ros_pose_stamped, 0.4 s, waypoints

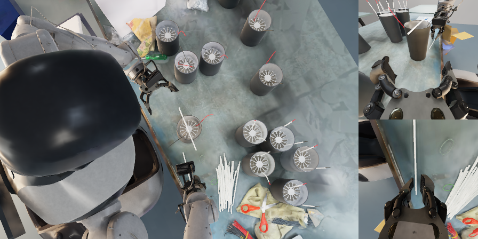R 228 -224 12, 8 38 -92, 98 -22 0, 17. L 266 86 106, 27 -95 -14, -96 -28 0, 120. Camera 205 -158 1266, 7 14 -99, 90 -44 0
right_pose: {position: {x: 0.2279, y: -0.2235, z: 0.0117}, orientation: {x: -0.764, y: -0.614, z: -0.154, w: 0.123}}
right_gripper: {position: 0.0172}
left_pose: {position: {x: 0.2656, y: 0.0857, z: 0.1064}, orientation: {x: 0.602, y: -0.455, z: 0.524, w: 0.394}}
left_gripper: {position: 0.1203}

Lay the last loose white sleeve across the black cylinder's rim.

right_pose: {position: {x: 0.2289, y: -0.2237, z: 0.0114}, orientation: {x: -0.764, y: -0.614, z: -0.156, w: 0.122}}
right_gripper: {position: 0.0000}
left_pose: {position: {x: 0.2656, y: 0.0856, z: 0.1066}, orientation: {x: 0.602, y: -0.455, z: 0.524, w: 0.394}}
left_gripper: {position: 0.1202}
